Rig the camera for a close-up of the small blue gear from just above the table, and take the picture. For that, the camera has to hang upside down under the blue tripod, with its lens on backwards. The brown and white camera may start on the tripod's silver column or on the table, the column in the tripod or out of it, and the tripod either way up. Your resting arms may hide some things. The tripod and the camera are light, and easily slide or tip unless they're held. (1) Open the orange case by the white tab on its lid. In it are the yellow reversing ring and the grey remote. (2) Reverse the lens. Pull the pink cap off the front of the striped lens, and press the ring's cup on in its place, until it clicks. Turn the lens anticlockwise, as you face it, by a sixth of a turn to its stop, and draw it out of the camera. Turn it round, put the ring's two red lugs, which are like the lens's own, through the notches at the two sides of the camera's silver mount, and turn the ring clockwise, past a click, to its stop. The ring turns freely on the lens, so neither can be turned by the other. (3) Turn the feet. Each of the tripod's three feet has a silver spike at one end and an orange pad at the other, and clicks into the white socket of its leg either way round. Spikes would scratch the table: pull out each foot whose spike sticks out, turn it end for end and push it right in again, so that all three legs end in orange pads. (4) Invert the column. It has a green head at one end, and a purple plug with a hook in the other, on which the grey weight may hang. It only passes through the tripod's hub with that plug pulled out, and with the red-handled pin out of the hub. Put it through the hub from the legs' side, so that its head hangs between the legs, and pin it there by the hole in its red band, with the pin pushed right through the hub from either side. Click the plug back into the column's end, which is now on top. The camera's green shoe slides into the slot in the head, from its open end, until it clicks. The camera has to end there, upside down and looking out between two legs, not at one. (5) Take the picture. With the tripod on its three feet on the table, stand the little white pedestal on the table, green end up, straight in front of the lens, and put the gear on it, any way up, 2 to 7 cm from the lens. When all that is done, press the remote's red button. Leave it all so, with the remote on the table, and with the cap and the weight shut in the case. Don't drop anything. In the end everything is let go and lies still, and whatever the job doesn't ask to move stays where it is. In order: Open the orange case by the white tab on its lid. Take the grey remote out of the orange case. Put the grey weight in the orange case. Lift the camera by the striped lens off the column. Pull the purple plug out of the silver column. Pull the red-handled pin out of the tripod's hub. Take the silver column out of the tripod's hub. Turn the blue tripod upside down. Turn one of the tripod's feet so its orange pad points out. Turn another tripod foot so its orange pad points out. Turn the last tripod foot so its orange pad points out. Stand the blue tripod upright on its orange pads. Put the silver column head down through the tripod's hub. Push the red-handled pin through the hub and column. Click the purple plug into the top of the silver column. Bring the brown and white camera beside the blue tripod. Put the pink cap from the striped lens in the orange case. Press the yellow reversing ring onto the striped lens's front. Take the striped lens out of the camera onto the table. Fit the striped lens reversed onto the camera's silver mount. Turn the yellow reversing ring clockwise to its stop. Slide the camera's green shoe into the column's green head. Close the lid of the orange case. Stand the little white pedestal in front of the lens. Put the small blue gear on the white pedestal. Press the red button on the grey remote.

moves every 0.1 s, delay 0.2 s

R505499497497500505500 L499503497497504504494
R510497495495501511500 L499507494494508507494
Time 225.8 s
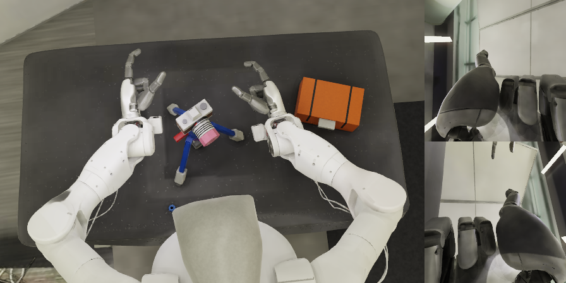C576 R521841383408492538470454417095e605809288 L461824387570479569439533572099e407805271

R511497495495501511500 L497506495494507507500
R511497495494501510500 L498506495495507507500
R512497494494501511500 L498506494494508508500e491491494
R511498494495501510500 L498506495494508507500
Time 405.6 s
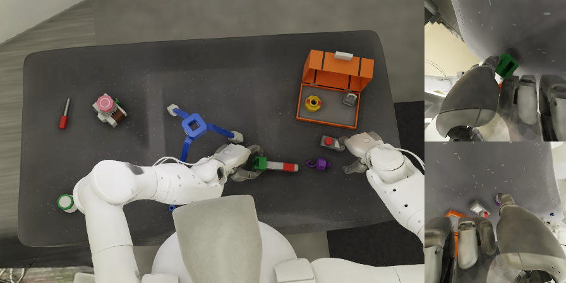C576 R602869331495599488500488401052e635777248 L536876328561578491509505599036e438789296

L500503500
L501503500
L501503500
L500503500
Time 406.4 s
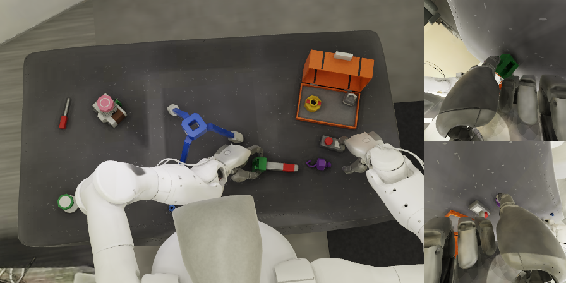C576 R602869331495599488500488401052e635777248 L536878328562578491509504599036e439791296

L500501499500500500521
L500500499500500500521
L500500500500500500513
hold
hold
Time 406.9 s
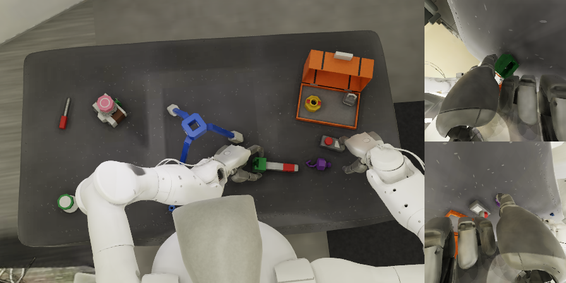C576 R602869331495599488500488401052e635777248 L536878328562578491509504599051e439791296

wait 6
L496495500
L492490501
L490489502
L493493501
L493492502
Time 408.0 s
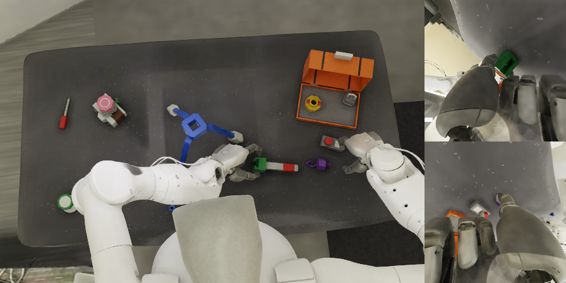C576 R602869331495599488500488401052e635777248 L533875328562578491509504599051e437789295

L492490501
L491489502
L493492501
L498492499501501499500
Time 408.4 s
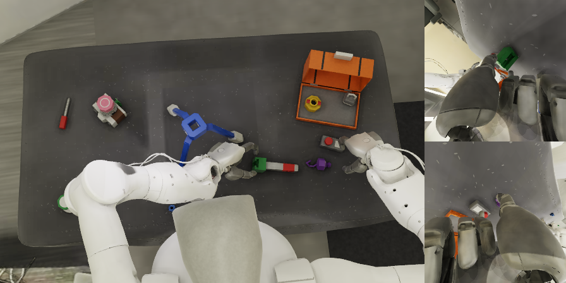C576 R602869331495599488500488401052e635777248 L530871329562578491509504599051e433786295

L502489496501503498500
L503487495501503498500
L503487495501503498500
L503487495501504498500
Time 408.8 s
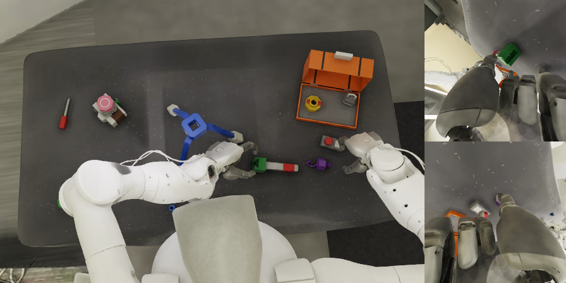C576 R602869331495599488500488401052e635777248 L531866327563577490512503599051e431783294

L503488494501504498500
L503488494502503498500
L502489496501502498500
L502488496501503498494
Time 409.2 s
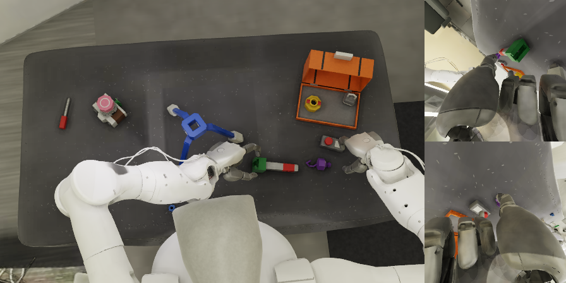C576 R602869331495599488500488401052e635777248 L532861325565575488518501598051e430781294

L503488495501503498494
L503487495501503498500
L503487495501503498500
L503488495501503498500
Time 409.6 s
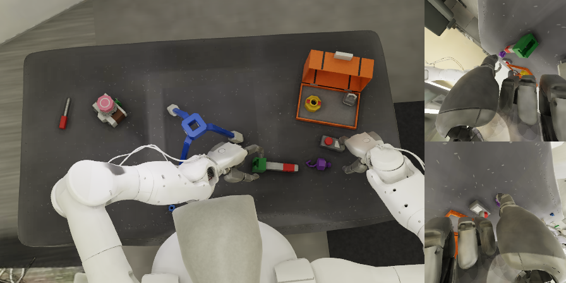C576 R602869331495599488500488401052e635777248 L533856323566573486522499598047e428778293

L503488494501504498500
L503487494501504499500
L503489496501503499500
L503489496501503498500
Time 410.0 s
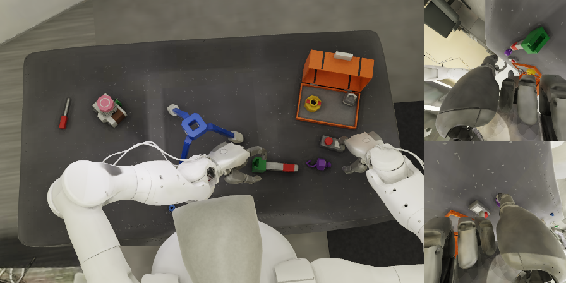C576 R602869331495599488500488401052e635777248 L535851320568572484527497596047e427776293

L503488494501503498500
L503487494502503498500
L503487495502503498500
L503487495501503498500
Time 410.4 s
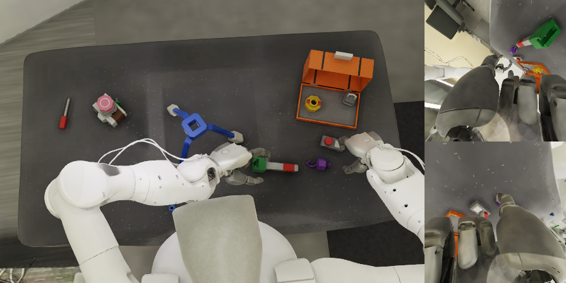C576 R602869331495599488500488401052e635777248 L536846318569570482531494595047e426774292

L503488495501503498500
L503488495501503498500
L503489495501503498500
L502489495501503498493
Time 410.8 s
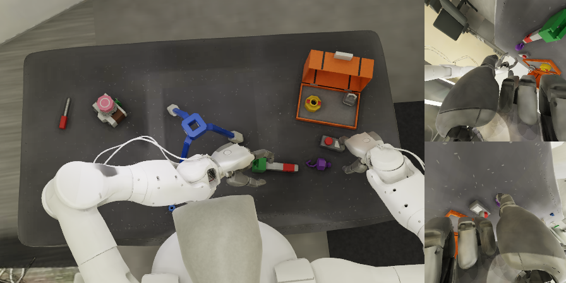C576 R602869331495599488500488401052e635777248 L537841316570569480535491593047e425772292

L502488495501503498493
L503487495501503498500
L503487495501503498500
L503487495501503498500
